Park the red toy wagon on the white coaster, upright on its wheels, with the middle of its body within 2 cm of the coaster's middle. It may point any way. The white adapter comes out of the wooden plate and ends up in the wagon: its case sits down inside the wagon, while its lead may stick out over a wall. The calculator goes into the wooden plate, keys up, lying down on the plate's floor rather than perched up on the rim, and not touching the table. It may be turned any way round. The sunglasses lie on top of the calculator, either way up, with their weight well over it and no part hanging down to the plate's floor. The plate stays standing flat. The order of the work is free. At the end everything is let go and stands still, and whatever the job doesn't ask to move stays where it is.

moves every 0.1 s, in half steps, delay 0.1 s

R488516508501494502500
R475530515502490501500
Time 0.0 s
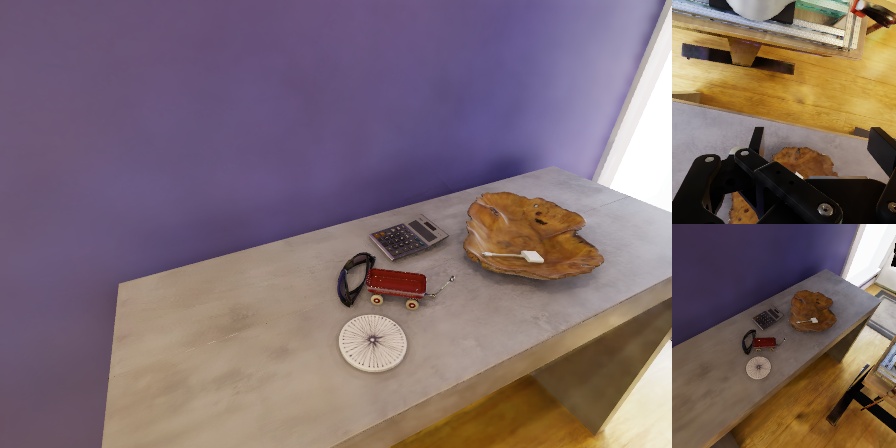C532 R640527361498595469423478440087e706437285

R459552526503482503494
R449566533504476505494
R445570534504474505500
R442574537502474506500
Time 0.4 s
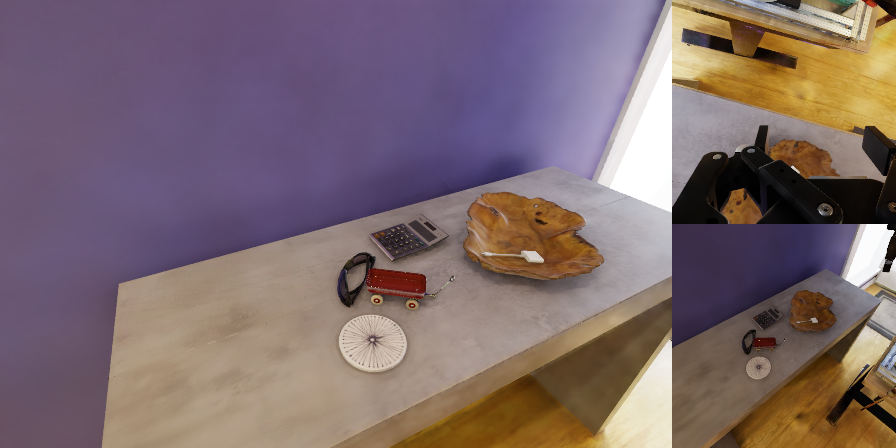C532 R635535365498596472429479433080e703435291

R438574538502474506500
R434576539502472506500
R448554529501478504500
R446552529501478504491
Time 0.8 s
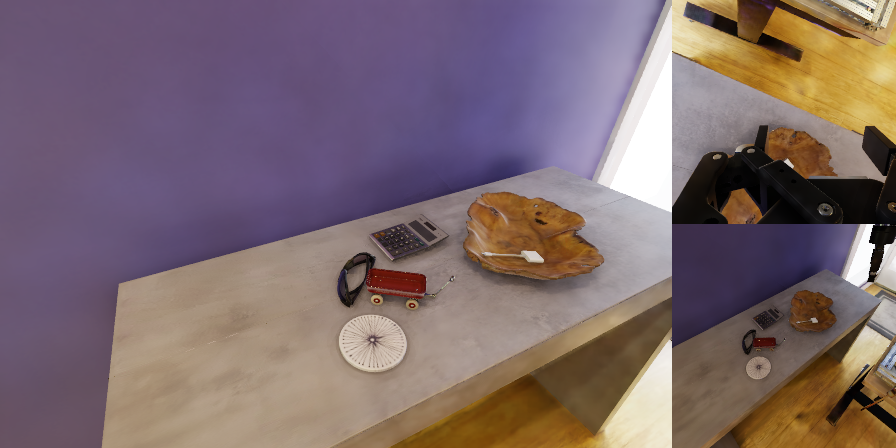C532 R628546369499596473438479424080e696430302

R441552535502478506491
R434560539502474508494
R446548531500480506500
R444554532499480504496
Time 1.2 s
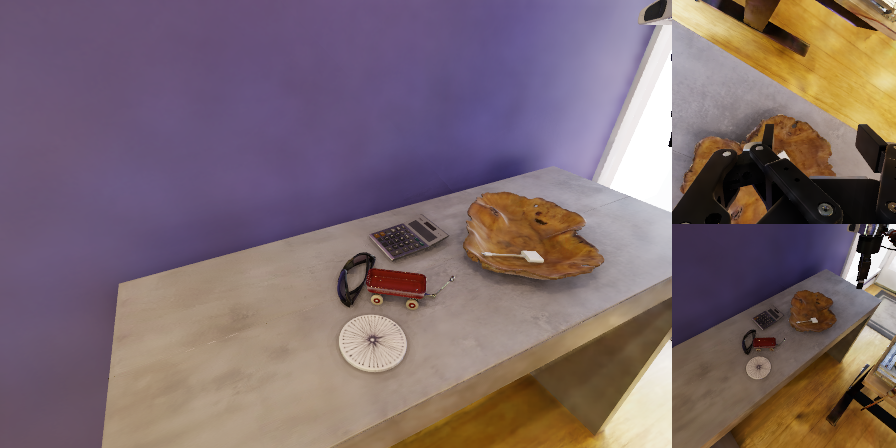C532 R621554373500597475447479418072e689428311

R442558537502478506500
R432564541502474508500
R444550532502480506500
R442554532501480504500
